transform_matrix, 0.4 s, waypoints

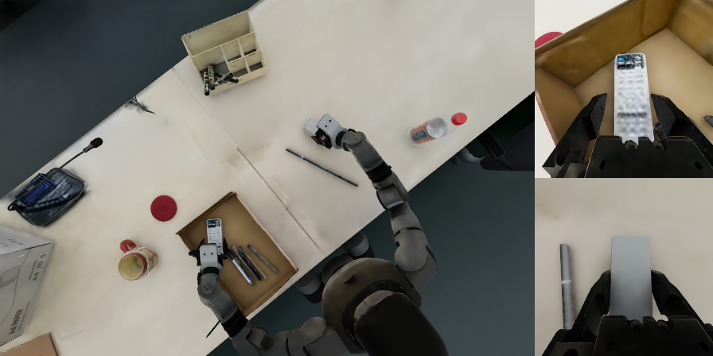R 399 -230 23, 62 16 -77, 26 -97 0, 46. L 327 261 31, 57 -35 -74, -57 -82 -6, 62. Camera 345 27 901, 4 -3 -100, -62 -79 0
right matrix: 0.743 0.256 0.618 0.399 0.197 -0.967 0.163 -0.230 0.639 0.000 -0.769 0.023; gripper: 0.046
left matrix: 0.584 -0.573 0.575 0.327 -0.461 -0.817 -0.346 0.261 0.668 -0.063 -0.741 0.031; gripper: 0.062

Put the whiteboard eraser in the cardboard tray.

right matrix: 0.657 0.400 0.639 0.412 0.250 -0.915 0.315 -0.150 0.711 -0.047 -0.702 0.063; gripper: 0.000
left matrix: 0.444 -0.567 0.694 0.321 -0.368 -0.821 -0.436 0.264 0.817 -0.062 -0.574 0.084
